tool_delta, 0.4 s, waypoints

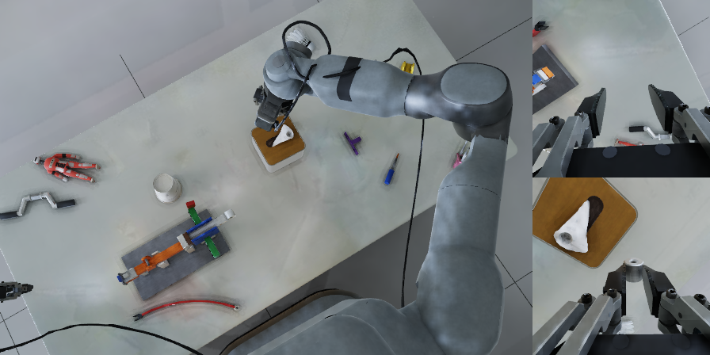R 1 1195 479, -15 97 18, -91 -20 36, 19. L -561 1176 37, 21 97 12, -98 21 0, 44. Camera 1365, 0 97 24, 100 0 0

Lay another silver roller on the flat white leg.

R657532462504506454481 L500500500500500500501
